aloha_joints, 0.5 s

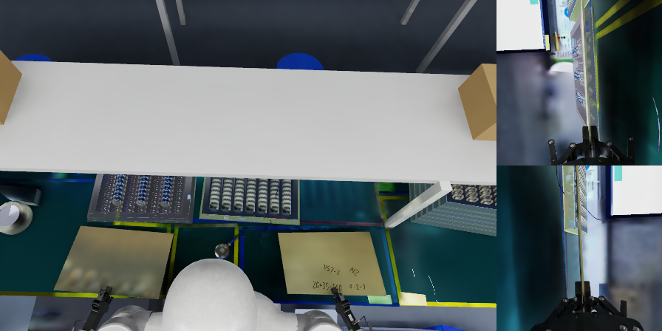R joints -74 17 33 -99 -86 -43 -53, 122 -361 104, 90 37 -21, 22 1 97, 2. L joints 68 14 -38 -90 87 -46 55, 113 418 94, 95 -24 -20, -21 1 -98, 2. Camera 46 -43 1290, 42 -1 -91, 2 -100 2
[1.180, 0.251, -0.667, -1.578, 1.521, -0.804, 0.952, 0.03, -1.286, 0.292, 0.568, -1.721, -1.496, -0.754, -0.925, 0.03]

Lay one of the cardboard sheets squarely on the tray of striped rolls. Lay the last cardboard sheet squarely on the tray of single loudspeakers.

[1.173, 0.247, -0.711, -1.747, 1.336, -0.824, 0.701, 0.00, -1.218, 0.188, 0.578, -1.944, -1.372, -0.783, -0.601, 0.00]
